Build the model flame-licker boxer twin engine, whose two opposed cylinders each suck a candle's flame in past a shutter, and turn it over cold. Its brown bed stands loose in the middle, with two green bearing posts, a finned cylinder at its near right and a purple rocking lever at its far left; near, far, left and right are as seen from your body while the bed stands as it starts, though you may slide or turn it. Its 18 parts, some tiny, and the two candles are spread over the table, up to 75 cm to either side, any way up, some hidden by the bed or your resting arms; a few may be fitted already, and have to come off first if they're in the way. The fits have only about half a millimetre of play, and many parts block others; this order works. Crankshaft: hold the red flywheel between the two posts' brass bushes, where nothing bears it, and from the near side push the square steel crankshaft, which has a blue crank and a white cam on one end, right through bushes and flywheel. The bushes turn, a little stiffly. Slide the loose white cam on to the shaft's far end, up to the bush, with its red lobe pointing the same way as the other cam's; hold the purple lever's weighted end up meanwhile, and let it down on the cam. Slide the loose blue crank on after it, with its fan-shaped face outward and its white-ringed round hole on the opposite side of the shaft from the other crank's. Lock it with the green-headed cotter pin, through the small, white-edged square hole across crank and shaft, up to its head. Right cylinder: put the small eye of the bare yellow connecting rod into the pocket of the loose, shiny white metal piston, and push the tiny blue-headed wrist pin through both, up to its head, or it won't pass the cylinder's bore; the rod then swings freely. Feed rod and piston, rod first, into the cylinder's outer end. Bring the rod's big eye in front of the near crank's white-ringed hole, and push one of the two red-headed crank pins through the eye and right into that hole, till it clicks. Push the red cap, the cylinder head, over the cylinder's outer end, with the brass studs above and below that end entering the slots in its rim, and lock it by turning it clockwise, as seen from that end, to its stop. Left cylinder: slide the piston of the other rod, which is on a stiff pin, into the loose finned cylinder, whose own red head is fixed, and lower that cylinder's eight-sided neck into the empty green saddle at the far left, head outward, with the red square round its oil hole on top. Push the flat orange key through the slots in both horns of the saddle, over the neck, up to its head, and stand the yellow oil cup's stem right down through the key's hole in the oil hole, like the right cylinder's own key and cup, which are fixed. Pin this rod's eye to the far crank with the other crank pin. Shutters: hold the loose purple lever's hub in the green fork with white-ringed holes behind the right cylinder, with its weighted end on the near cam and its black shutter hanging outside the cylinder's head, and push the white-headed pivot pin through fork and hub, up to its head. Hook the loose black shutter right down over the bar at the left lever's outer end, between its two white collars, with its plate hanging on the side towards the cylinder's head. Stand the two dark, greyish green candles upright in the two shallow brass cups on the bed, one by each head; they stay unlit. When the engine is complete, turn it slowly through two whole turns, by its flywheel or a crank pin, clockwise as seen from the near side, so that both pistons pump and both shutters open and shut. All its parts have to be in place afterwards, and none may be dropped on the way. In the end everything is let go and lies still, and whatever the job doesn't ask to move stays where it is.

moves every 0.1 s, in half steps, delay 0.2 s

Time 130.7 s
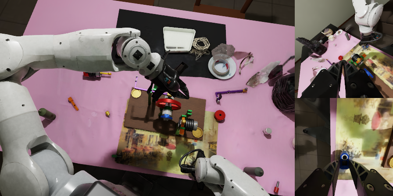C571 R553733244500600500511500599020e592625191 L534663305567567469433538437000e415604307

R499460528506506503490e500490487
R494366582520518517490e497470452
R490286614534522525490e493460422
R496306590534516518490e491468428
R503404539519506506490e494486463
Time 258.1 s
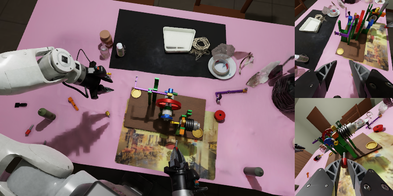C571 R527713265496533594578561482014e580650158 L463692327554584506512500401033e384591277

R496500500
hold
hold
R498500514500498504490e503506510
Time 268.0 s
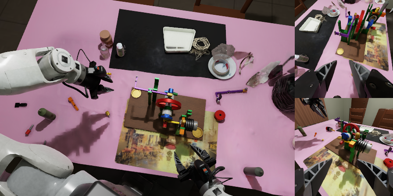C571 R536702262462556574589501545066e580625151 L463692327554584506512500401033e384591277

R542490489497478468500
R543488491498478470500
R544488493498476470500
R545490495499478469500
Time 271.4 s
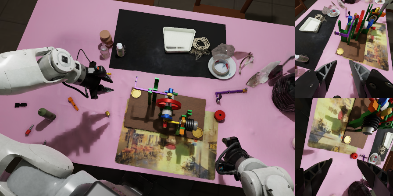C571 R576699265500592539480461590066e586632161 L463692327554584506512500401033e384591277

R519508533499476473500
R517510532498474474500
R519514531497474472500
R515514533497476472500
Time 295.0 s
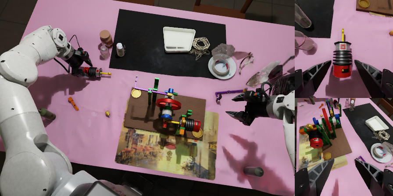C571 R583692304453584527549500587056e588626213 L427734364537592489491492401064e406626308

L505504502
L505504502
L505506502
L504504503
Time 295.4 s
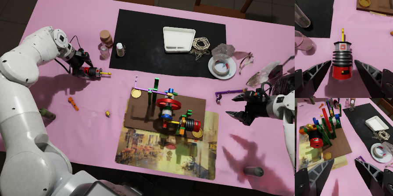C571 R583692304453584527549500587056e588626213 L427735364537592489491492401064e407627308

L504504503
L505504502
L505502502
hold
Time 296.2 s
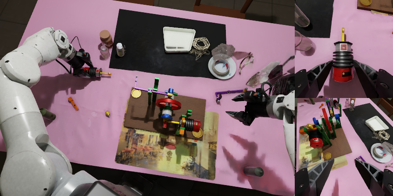C571 R583692304453584527549500587056e588626213 L428736365537592490491492401054e407627308

L503500501500500500460
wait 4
L504500498511500499490
L502500495521500498490
L499498489516500496490
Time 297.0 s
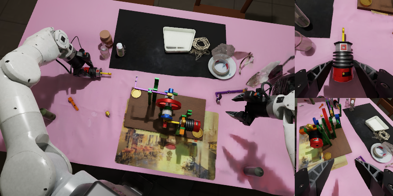C571 R583692304453584527549500587056e588626213 L428736365537593493491496400054e405626307

L498498488514500497490
L500500491520500499490
L500500491516500496490
L500500491516500496490
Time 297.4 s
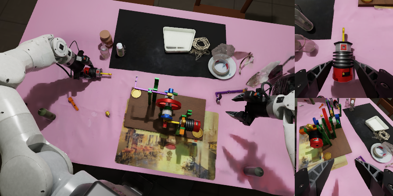C571 R583692304453584527549500587056e588626213 L428736364538592506491511401054e398622303

L500500491521500498490
L500500491517500498490
L500500491516500496490
L500500491521500498490
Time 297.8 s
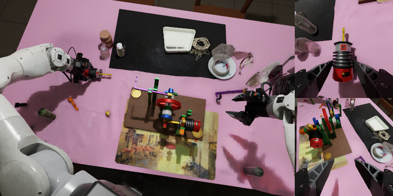C571 R583692304453584527549500587056e588626213 L428736364539590517491522403054e391621298

L500500491516500496490
L503500492
L503500496
L502500499500500500514
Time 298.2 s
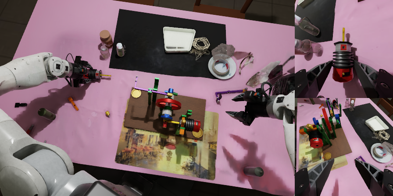C571 R583692304453584527549500587056e588626213 L428736363541587527491534406054e385622292

L502500499500500500509
L501500497500500500507
hold
hold
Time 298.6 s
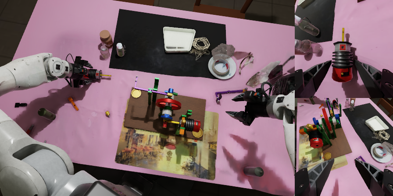C571 R583692304453584527549500587056e588626213 L428736362541587528491534406063e385622292

hold
L499502498485500501500
L499502498470500502500
L497502504464502505500
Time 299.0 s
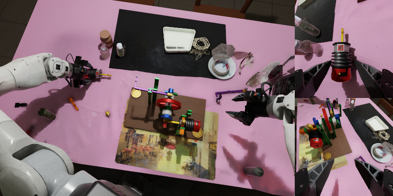C571 R583692304453584527549500587056e588626213 L428736362541587526492532406063e386622293

L495504503465500507500
L495504503467500506500
L496502502466502504500
L494504505481502503500
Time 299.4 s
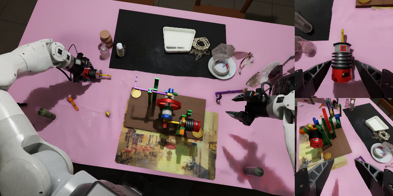C571 R583692304453584527549500587056e588626213 L428735361539592500491503400063e397622303

L495506507
L497502499
hold
hold
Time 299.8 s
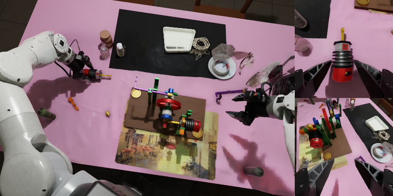C571 R583692304453584527549500587056e588626213 L428736362538592492491495401063e404625307

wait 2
L502500499489500501500
L504500498480498501500
L501504506483500502500
L497506504488500502500
L497504504494500501460
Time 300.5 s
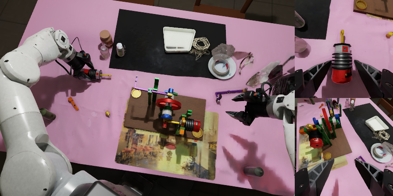C571 R583692304453584527549500587056e588626213 L429735361538591482491484402063e408628309

L496502502498500501460
L498502501500500500460
L498502501500500500460
L498502501501500502460
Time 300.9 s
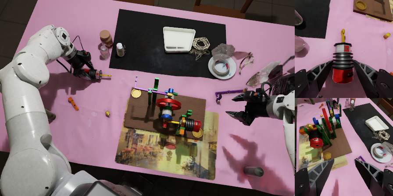C571 R583692304453584527549500587056e588626213 L429736361538590480491482402054e411632310

hold
hold
L498494501
L498488501
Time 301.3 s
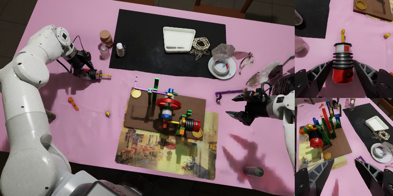C571 R583692304453584527549500587056e588626213 L429736361537590480491482402054e411631310

L499476503
L502470504
L501466502
L501478502
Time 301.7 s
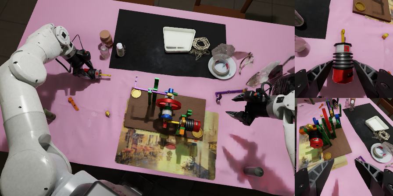C571 R583692304453584527549500587056e588626213 L428732361537591480491482402054e410629309

L501490502
hold
hold
hold
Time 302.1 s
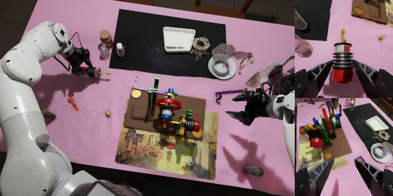C571 R583692304453584527549500587056e588626213 L429730361537591480491482402054e409626309

hold
L522490504497500499490e512498505
L588464508494502497490e539484514
L669424508488506495490e574462524
L731386492482510496490e602442523
L750362464479512500490e617426513
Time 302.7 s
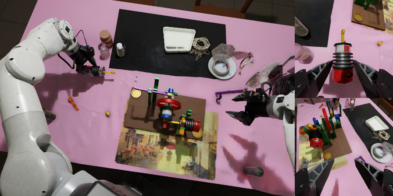C571 R583692304453584527549500587056e588626213 L444723362538589474491476403054e417622311

L741350434480512501490e619418499
L704358415480512506490e607420484
L650386417484510508490e586436480
L591430441491506505490e554460483
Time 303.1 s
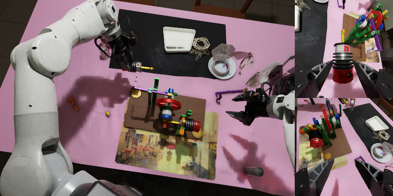C571 R583692304453584527549500587056e588626213 L491695350534584458486461409054e436609312

L534472475e520482492
L504494495
hold
hold
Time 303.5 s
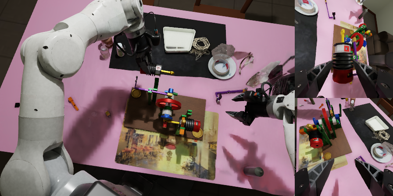C571 R583692304453584527549500587056e588626213 L502686343531583454485457411054e445602310

hold
L500506487497502499490e497498499
L496522462496502500490e487490498
L489534440494502501490e478482496
L488526443494502501490e479484495
L494510471e490492498
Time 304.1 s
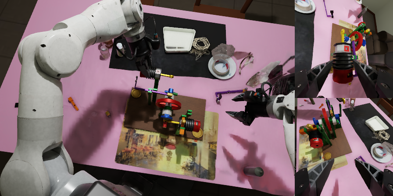C571 R583692304453584527549500587056e588626213 L501690336530582452484455412054e444601309

L499500494
hold
hold
hold
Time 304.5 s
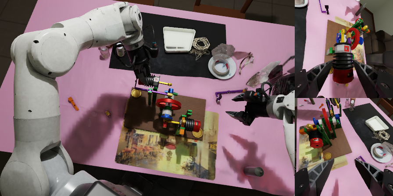C571 R583692304453584527549500587056e588626213 L500692333530582451483454413054e442600309

L502502499
L502506499
L500508500
L500508500497500499490
L501508502
L501508502
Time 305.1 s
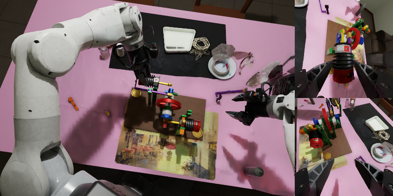C571 R583692304453584527549500587056e588626213 L500693333530582450483453413054e442600309

L503504501
hold
hold
hold
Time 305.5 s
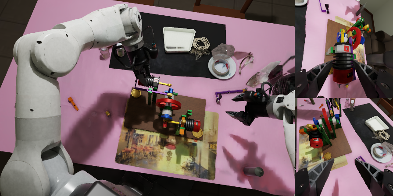C571 R583692304453584527549500587056e588626213 L500694333530581450483453413054e442601310

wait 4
L502502499499498498490
L500510500
L498520501
L497524499
L498522501
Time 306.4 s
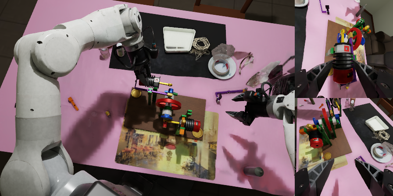C571 R583692304453584527549500587056e588626213 L501695333531581450483452414054e442602310

L500512500
L500512500
L500516500
L500516500
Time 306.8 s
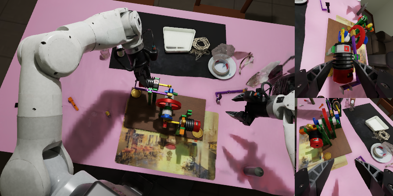C571 R583692304453584527549500587056e588626213 L501698333531581450484453413054e443604311

L500514500
L500512500
L500512500
L500512500
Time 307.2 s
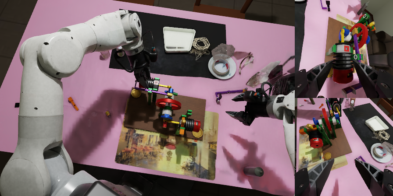C571 R583692304453584527549500587056e588626213 L501701333531581450484452414054e443606311

L500510500
L500510500
L500510500
L500508500
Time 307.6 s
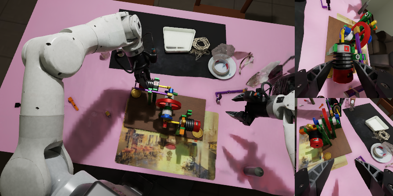C571 R583692304453584527549500587056e588626213 L501703333531581450484452414054e443607311

L500508500
L500508500
L500508500
L500508500
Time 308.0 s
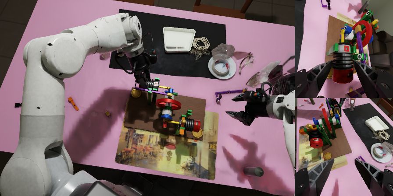C571 R583692304453584527549500587056e588626213 L501704333531581450484452414054e444608312

L500508500
L500508500
L500510500
L500510500
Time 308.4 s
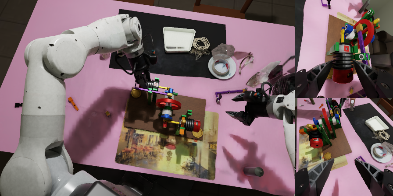C571 R583692304453584527549500587056e588626213 L501706333531581450484452414054e444609312

L500506500
hold
hold
hold
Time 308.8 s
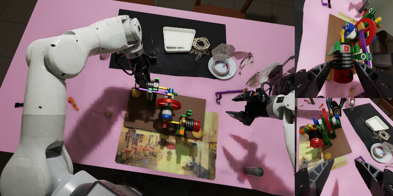C571 R583692304453584527549500587056e588626213 L501707333531581450484452414054e444609312

L500500500500500500514
L500500500500500500507
L500500500500500500506
hold
hold
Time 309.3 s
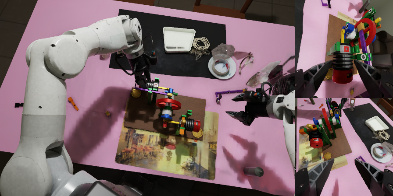C571 R583692304453584527549500587056e588626213 L501707333531581450484452414062e444609312

hold
L497498504
L496496505
L495490507
L492484511
L490478516
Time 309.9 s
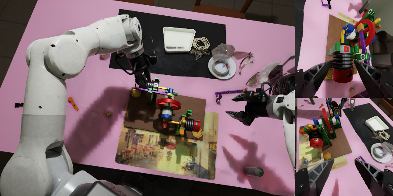C571 R583692304453584527549500587056e588626213 L501706333531580450483452414061e444609312

L488478515
L490488512
L494496505
L495500503
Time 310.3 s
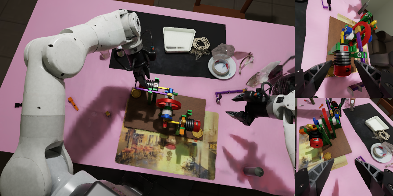C571 R583692304453584527549500587056e588626213 L500702335531580450483452414061e444608312

L496502502
L496502502
L496502500
L496502500
L496502500
L496502500
L496502500
L496502500
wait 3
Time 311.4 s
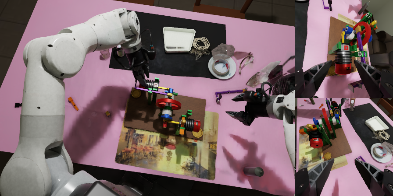C571 R583692304453584527549500587056e588626213 L499702336531581450483453413061e443607311

hold
L493460504504506500500e494474492
L481388510510514502500e481428476
L480364513513512502500e475418470
L492420511509506500500e484454482
L498480501
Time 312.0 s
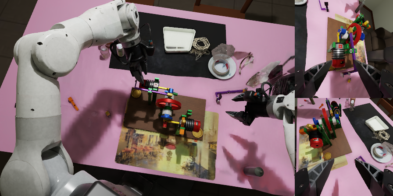C571 R583692304453584527549500587056e588626213 L496686337526584452479457412061e441601309

hold
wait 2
L495506503501500502500e498500501
L476524510508502507500e497500499
L448548525516502514500e495498498
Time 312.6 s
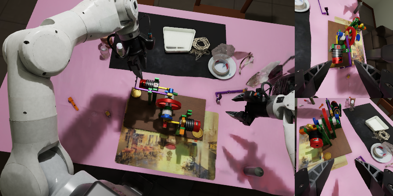C571 R583692304453584527549500587056e588626213 L495683337526584453478457412061e440596308

L419566536522506520500e493498499
L393576545527510526500e490498498
L374582548531514529500e488498499
L357582550533518528500e486496498
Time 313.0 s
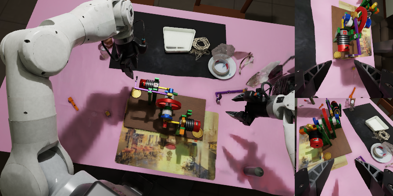C571 R583692304453584527549500587056e588626213 L480696345511593466478469407061e438596308

L346578547531522529500e484496499
L341568541529528530500e483498498
L346560529526532525500e481496499
L354554514521534518500e480494497
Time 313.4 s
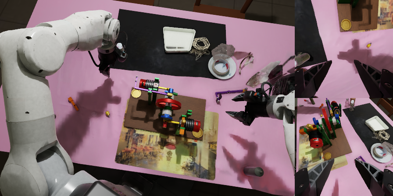C571 R583692304453584527549500587056e588626213 L449713356487599490466487407061e435596307

L365548496515536515500e480496497
L380542477508536511500e482496496
L397538459502536504500e482496496
L413536442497532499500e482496496
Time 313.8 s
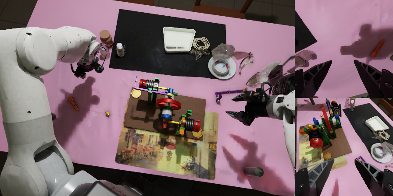C571 R583692304453584527549500587056e588626213 L422723357477597509443494418061e432595307

L429532429493528495500e482496496
L447528420489524492500e485496497
L458520420490518489500e486496496
L471516423489514488500e489496497
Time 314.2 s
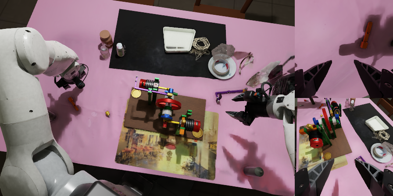C571 R583692304453584527549500587056e588626213 L408730344483598510425493434061e428594306

L478510432490510489500e492498497
L486506448492506493500e492498497
L493502470495502496500e495498498
L497500490e497498499
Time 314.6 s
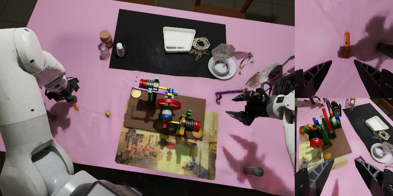C571 R583692304453584527549500587056e588626213 L404732331491599504420495441061e426594306

hold
hold
hold
hold
